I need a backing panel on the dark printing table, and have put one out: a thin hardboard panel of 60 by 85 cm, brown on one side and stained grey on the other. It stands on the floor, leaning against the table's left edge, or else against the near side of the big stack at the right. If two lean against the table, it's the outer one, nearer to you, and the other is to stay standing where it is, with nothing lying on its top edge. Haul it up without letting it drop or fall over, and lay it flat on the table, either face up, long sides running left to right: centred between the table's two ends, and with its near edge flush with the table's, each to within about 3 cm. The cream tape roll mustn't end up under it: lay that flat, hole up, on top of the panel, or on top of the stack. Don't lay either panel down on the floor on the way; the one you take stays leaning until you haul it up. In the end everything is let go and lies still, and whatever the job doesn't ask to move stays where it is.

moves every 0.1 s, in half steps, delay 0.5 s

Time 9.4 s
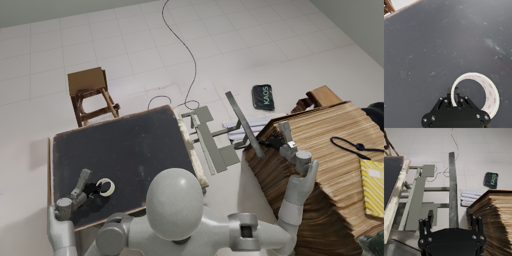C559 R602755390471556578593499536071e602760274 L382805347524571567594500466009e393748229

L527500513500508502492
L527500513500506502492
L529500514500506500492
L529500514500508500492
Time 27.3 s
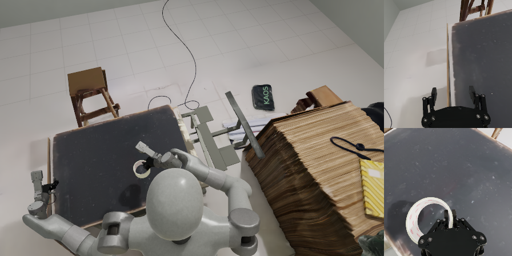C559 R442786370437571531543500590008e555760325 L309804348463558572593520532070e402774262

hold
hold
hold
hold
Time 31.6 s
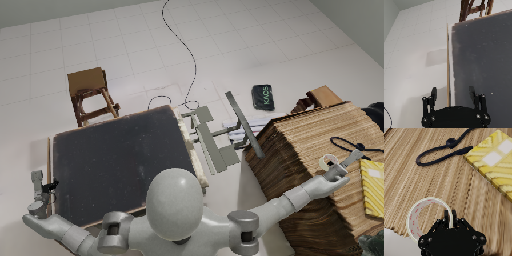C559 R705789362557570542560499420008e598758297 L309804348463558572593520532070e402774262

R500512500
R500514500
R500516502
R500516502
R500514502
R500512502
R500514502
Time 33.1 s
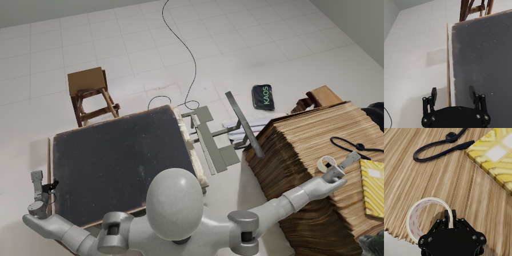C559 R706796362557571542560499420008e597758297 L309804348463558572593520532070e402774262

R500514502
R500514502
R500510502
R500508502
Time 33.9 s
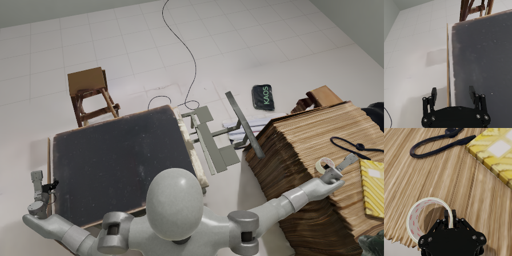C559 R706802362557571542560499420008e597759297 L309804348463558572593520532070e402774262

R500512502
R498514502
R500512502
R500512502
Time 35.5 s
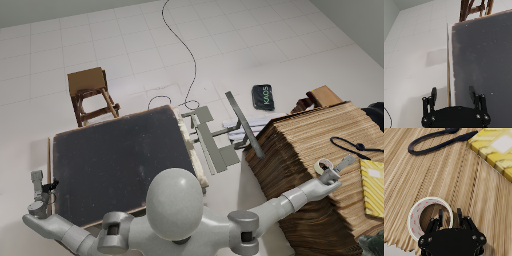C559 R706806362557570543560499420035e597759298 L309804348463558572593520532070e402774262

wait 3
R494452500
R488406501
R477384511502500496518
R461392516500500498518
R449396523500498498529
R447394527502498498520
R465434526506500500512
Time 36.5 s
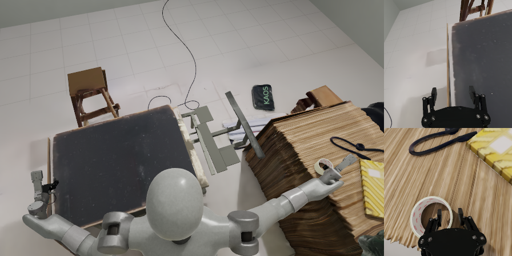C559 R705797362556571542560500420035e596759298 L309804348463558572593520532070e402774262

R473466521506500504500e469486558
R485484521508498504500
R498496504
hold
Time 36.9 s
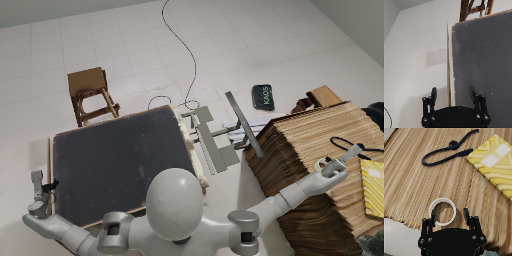C559 R698777363559570540560495420068e593759303 L309804348463558572593520532070e402774262

hold
hold
L498502500500500500460
L498506500500500500460
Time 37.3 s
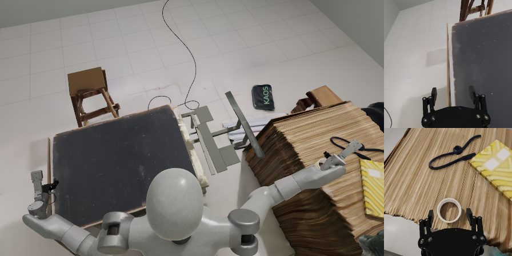C559 R695774366557570542561499420070e589758310 L309804348463558572593520532070e402774262

L498506500500500500470
L498506500500500500489
L496506500
L496506500
L498504500
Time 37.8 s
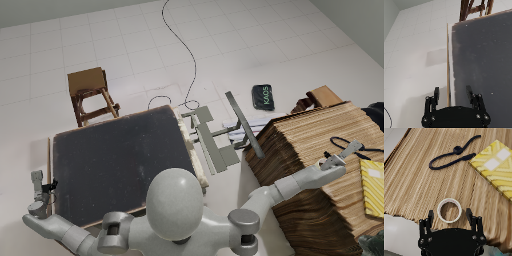C559 R695773366557570543561499420070e589758311 L309804348463558572593519532040e402774262

L498506500
L498506500
L498506500
L496506500
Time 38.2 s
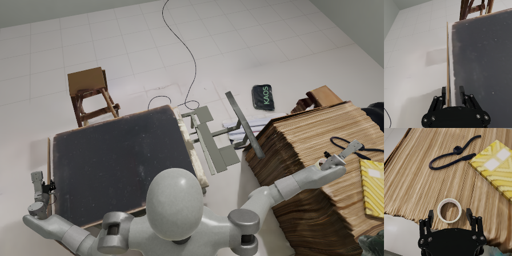C559 R695773366557570543561499420070e589757311 L308806348463558572593519532029e402774262

L496506500
L498504500
L498504500
L498504500
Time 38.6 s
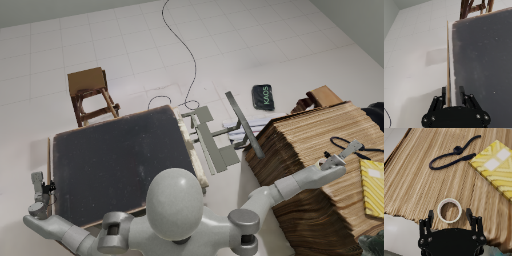C559 R695773366557570543561499420070e589757311 L308807348463558572593519532029e402774262

L498506500
L496506502
L496506502
L498504500
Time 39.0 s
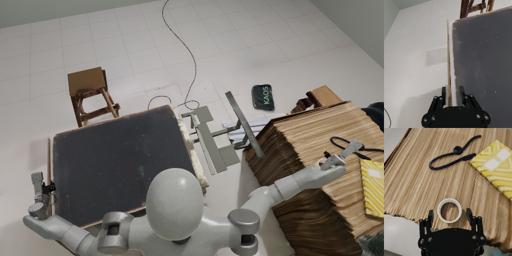C559 R695773366557570543561499420070e589757311 L308808348463558572593519532029e402774263

L498504500
L498506500
L496506500
L496506500
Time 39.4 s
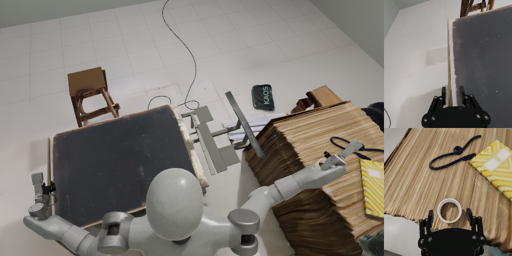C559 R695773366557570543561499420070e589757311 L307809348463558572593519532029e402774263

L496506500
L498506500
L498504500
L498504502
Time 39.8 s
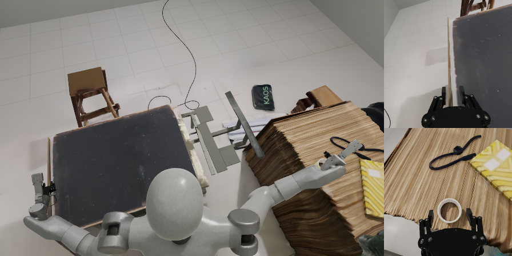C559 R695773366557570543561499420070e589757311 L307810347463558572593519532029e401774263

L498504502
L496506500
L496504500
L498504500
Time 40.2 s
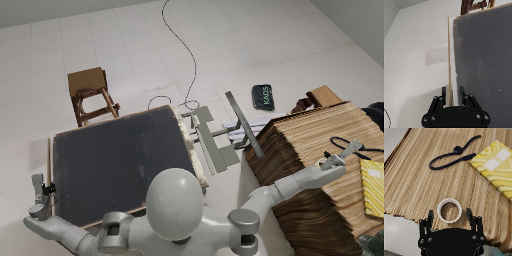C559 R695773366557570543561499420070e589757311 L306812347463558572593519532029e401774263

L498504502
L498506500
L498504500
L496504500
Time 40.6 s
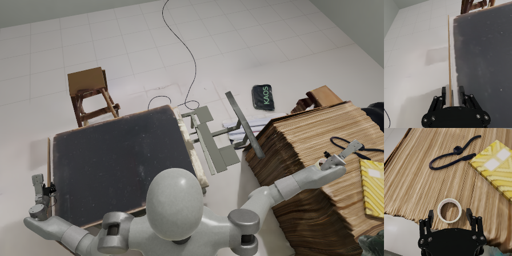C559 R695773366557570543561499420070e589757311 L306813347463558572593519532029e401774264

L496504500
L498506502
L498506502
L496506500
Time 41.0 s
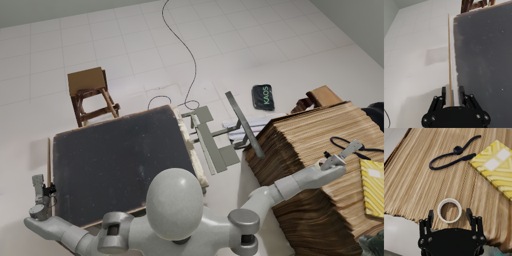C559 R695773366557570543561499420070e589757311 L305814347463558572593519532029e401774264

L496504500
L498504500
L498504500
L496506500
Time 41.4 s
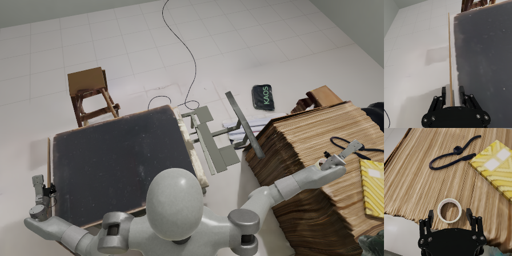C559 R695773366557570543561499420070e589757311 L305815347463558572593519532029e400774264

L496506502
L498504502
L498504502
L498504500
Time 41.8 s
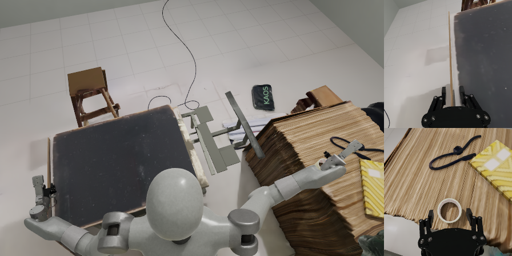C559 R695773366557570543561499420070e589757311 L304816346463558572593519532029e400774264

L498504500
L498506500
L498506502
L498506502
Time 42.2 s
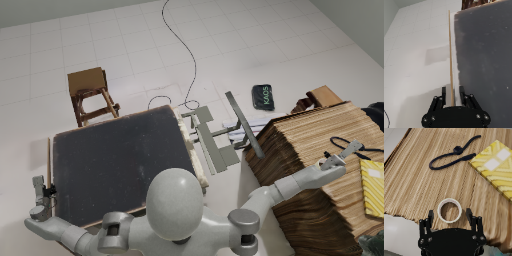C559 R695773366557570543561499420070e589757311 L304817346463558572593519532029e400773265

hold
L498504500
L498504500
L498506500
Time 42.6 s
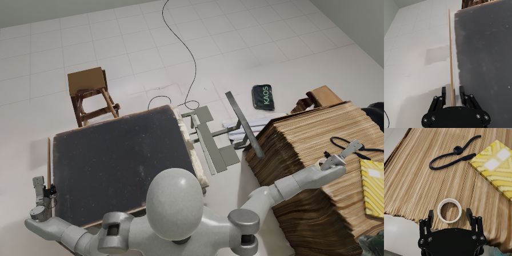C559 R695773366557570543561499420070e589757311 L304818346463558572593519532029e400773265

L498506500
L500506500
L500500500
hold
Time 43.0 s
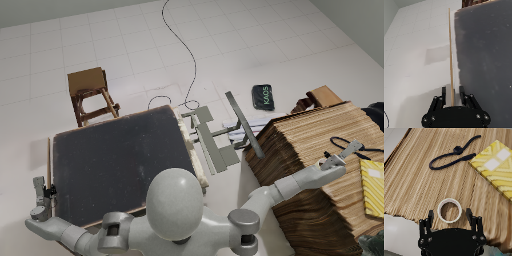C559 R695773366557570543561499420070e589757311 L304819346463558572593519532029e399773265

hold
hold
L500502500500500500471
L500502500500500500471
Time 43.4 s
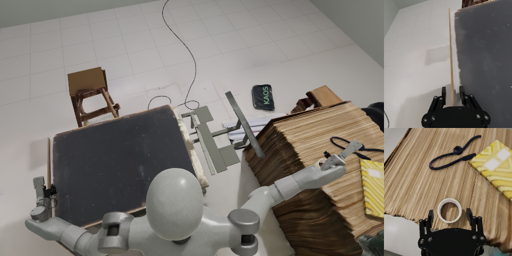C559 R695773366557570543561499420070e589757311 L303819346463558573593519532029e399773266

L500502500500500500482
L500502500500500500495
L500502498500500500495
L500502498500500500495
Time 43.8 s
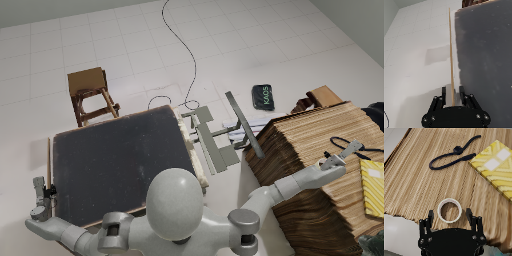C559 R695773366557570543561499420070e589757311 L303820346463558572593519532018e399773266

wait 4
L488500495
L478498491500500496495
L471496489
L475496489500500496495
L475496489502500496495
L471496489
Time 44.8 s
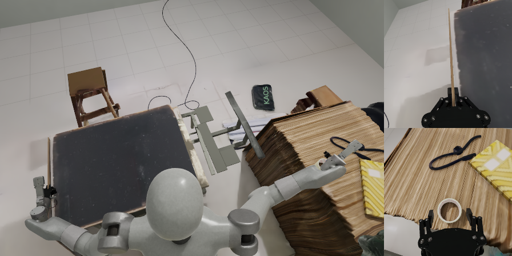C559 R695773366557570543561499420070e589757311 L303819347463558573593519531006e398772266

L469496488502498496495
L469496488
L473496489500498496495
L473496489500498496495
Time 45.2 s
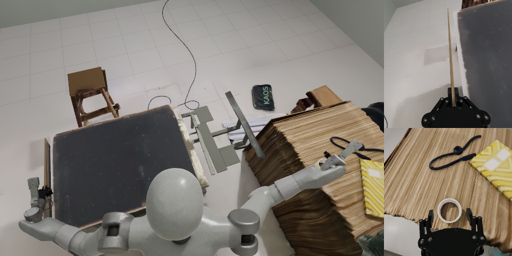C559 R695773366557570543561499420070e589757311 L298818345466558574594516530005e393769267

L471496487502498496495
L471496487
L478498491500500496496
L488496497
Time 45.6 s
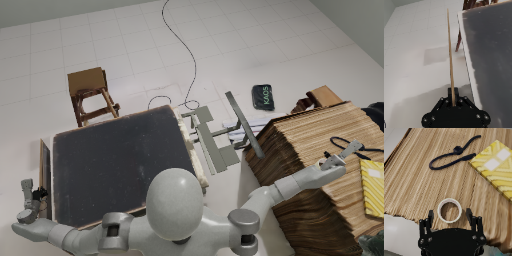C559 R695773366557570543561499420070e589757311 L293818343467559574594514531006e388764269

L498492498
L502480502
L502468504502500498496
L501450510
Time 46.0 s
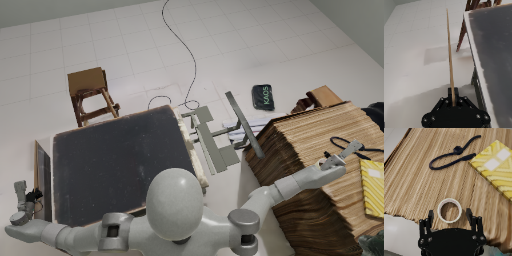C559 R695773366557570543561499420070e589757311 L287817341468559574594511532005e383760272

L499432516506502500495
L499414524508502502496
L495404526508502504496
L495400528508502506495
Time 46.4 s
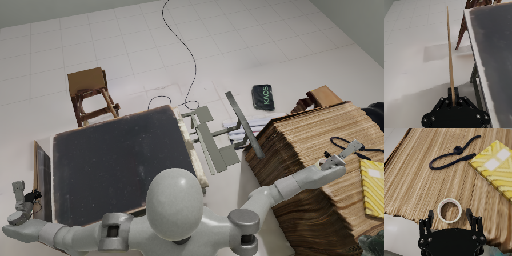C559 R695773366557570543561499420070e589757311 L288817340469562573594509532005e383759271

L495400528506502506495
L498398534506502506495
L502396536506502506495
L508398538506502506496
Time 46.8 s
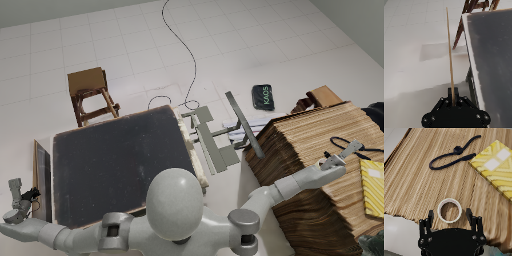C559 R695773366557570543561499420070e589757311 L290807342472562573595505532006e383760269

L514398539506502506496
L518400541504502506496
L520400543504504508496
L522398543506504508496
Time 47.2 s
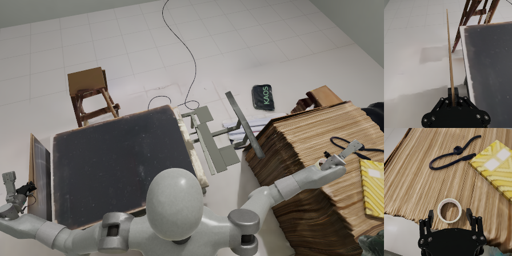C559 R695773366557570543561499420070e589757311 L291794346472562573594504533005e383759269

L524398541506504508496
L526400539504504506496
L526402539504502506496
L526402537505502510496
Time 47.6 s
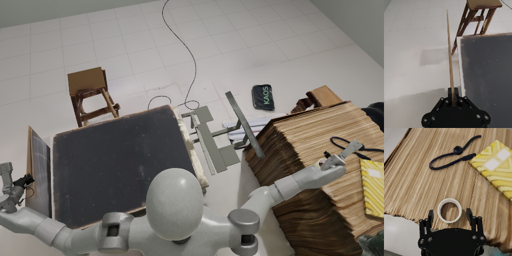C559 R695773366557570543561499420070e589757311 L295780352472562573594504533005e382758269

L526400533505504512496e482474497
L524398529503504514495e478468495
L523402525501504514495
L521408521503504510496
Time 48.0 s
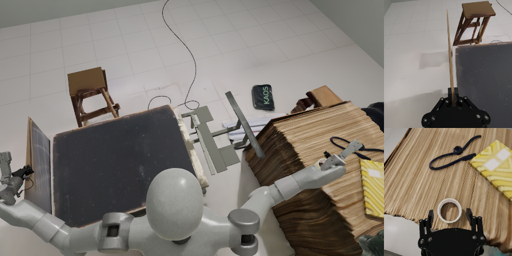C559 R695773366557570543561499420070e589757311 L301767358472562573594503533005e380756270

L517406517504502508496
L513430511504502508495
L508456508504504506495
L502474504
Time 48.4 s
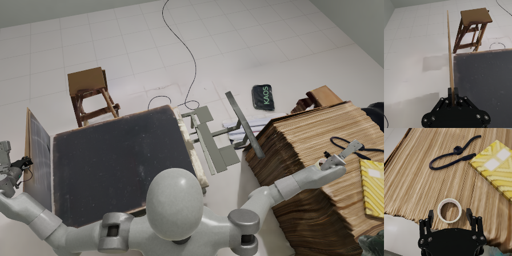C559 R695773366557570543561499420070e589757311 L305752363469562572594509533005e377751271

L500476504
L502476504504502504496
L502476506504502504496
L502478504504502504496
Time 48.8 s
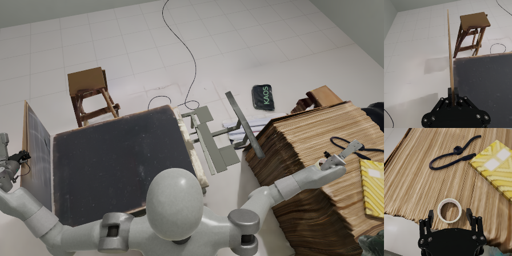C559 R695773366557570543561499420070e589757311 L307743365468561573594511532005e374747271

L502484502
L500490502
L500496502
hold
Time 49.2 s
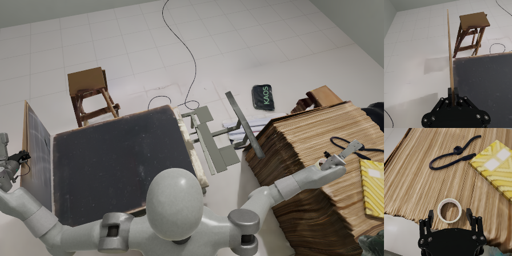C559 R695773366557570543561499420070e589757311 L307743365468561573594511532005e374747271

hold
hold
L510502503498500502496
L522504507498500506496
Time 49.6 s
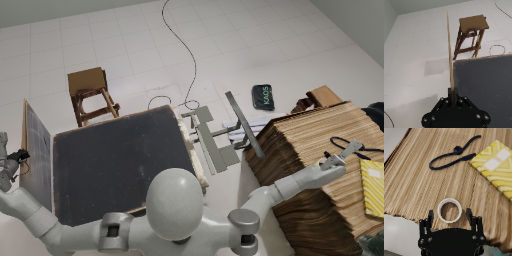C559 R695773366557570543561499420070e589757311 L307740365468559574594511532005e374747271

L522506507
L522510507496500504496
L524512507496500506496
L528514509496500508496
L526514507496500506496
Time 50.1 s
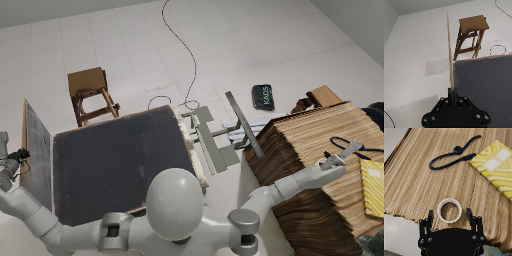C559 R695773366557570543561499420070e589757311 L309740366467559574594514532005e375748271

L524514507494500506496
L526516507494500508496
L528516509496500508496
L528518509496500508496
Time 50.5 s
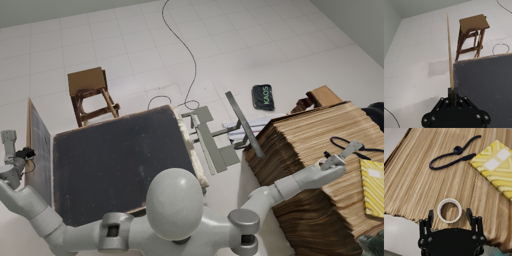C559 R695773366557570543561499420070e589757311 L314740367464558573593519531005e376750271

L526516507496500506496
L526518507496500506496
L528520509494500508496
L528520509494500508496
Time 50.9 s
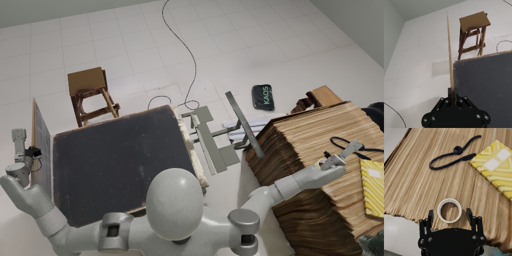C559 R695773366557570543561499420070e589757311 L319742369460557572592525531005e378753271

L528520507496500508496
L526520507496500506496
L526522507496500506496
L528520509496500506496
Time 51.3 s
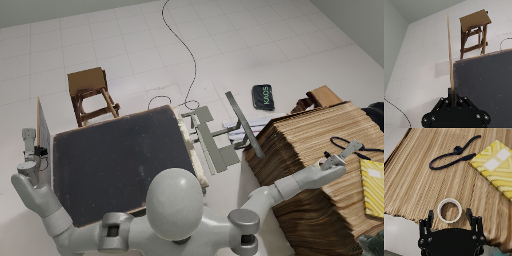C559 R695773366557570543561499420070e589757311 L324743371456556571590532530005e381757271

L531522510496502508496
L531522512496502508495e516516495
L529520511496502506495e512512493
L528522509496502506495
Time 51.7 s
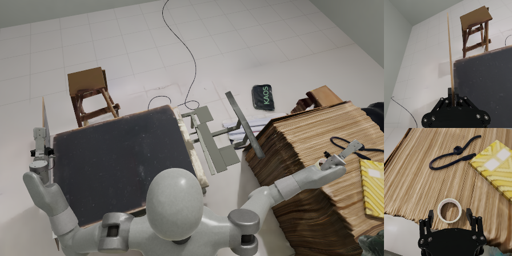C559 R695773366557570543561499420070e589757311 L328746372453554569587538530005e384760271

L528524509496502508495
L530526508496502508495
L530528508496502508495
L528528507496502508495
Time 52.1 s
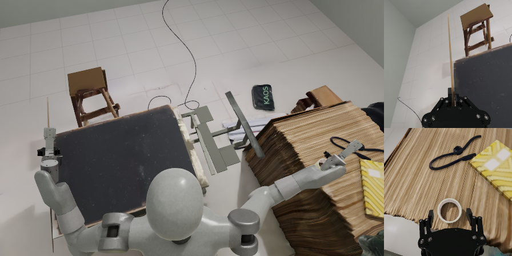C559 R695773366557570543561499420070e589757311 L333748374449552568585544529005e387764272

L526528507496502508495
L526530509496502508495e532526506
L528532509494500506495e536528508
L533532510496502504495
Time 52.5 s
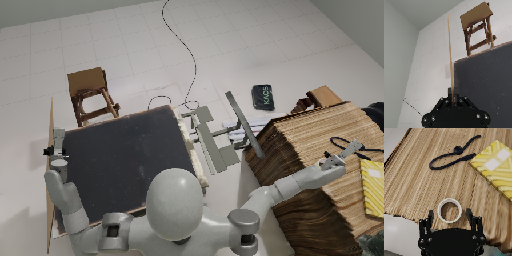C559 R695773366557570543561499420070e589757311 L337751375446549568582550528005e390767271

L531528510496502506495
L530530508496502506495
L530532508496504506495
L530534508496504508495e544526500
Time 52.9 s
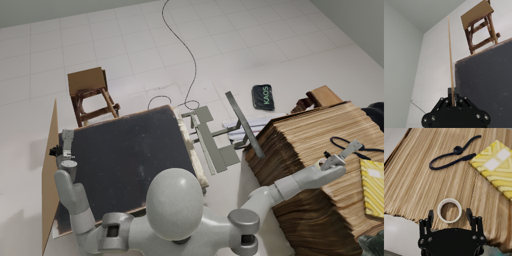C559 R695773366557570543561499420070e589757311 L341754376442546567577557527006e395771271

L532536508494502508495e548528503
L533536510496502504495
L531536510496504504495
L531536510496504506495
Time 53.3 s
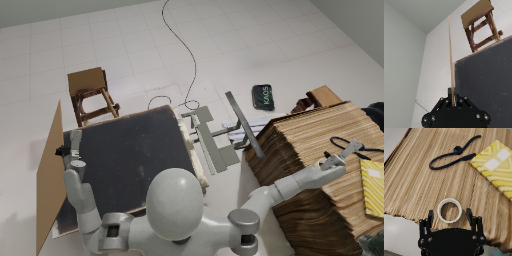C559 R695773366557570543561499420070e589757311 L345757378440543567574562526006e400774271

L532538508494504506495e546520498
L532540508494504506495e550520499
L530538508496502504495
L530538508496502504495
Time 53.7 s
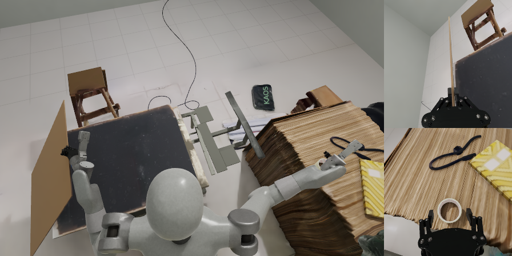C559 R695773366557570543561499420070e589757311 L349761379437540567569568525006e407778271

L533540510494504506495
L533544510494504506495
L532544508494504506495e544512492
L530542508494504504495e544510494
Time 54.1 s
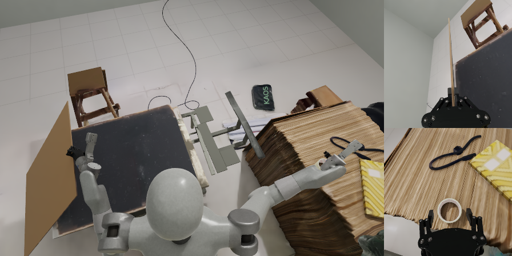C559 R695773366557570543561499420070e589757311 L352764380435536567564573524006e414781270

L530544508496504504495
L530544508494504506495
L532548508494504506495
L530548508494504504495
